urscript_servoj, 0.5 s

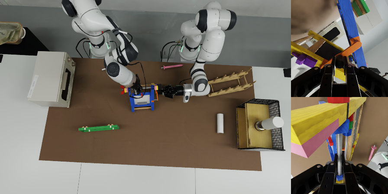R joints 11 4 19 -103 20 113 108, 489 -5 279, -4 34 -94, -99 -10 0, 10. L joints 9 15 -12 -140 -93 94 11, 466 125 131, 10 -99 -1, 80 8 59, 20. Camera 875 42 1449, -27 -1 -96, -4 100 0
servoj([0.1966, 0.0664, 0.3292, -1.7915, 0.3565, 1.9648, 1.8899]) # right
rq_move(227) # right
servoj([0.1517, 0.2536, -0.2120, -2.4365, -1.6214, 1.6392, 0.1855]) # left
rq_move(198) # left

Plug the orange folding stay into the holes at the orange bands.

servoj([0.1982, 0.0636, 0.3306, -1.8083, 0.3589, 1.9820, 1.8853]) # right
rq_move(254) # right
servoj([0.1485, 0.3109, -0.2102, -2.4031, -1.6124, 1.6430, 0.0985]) # left
rq_move(255) # left
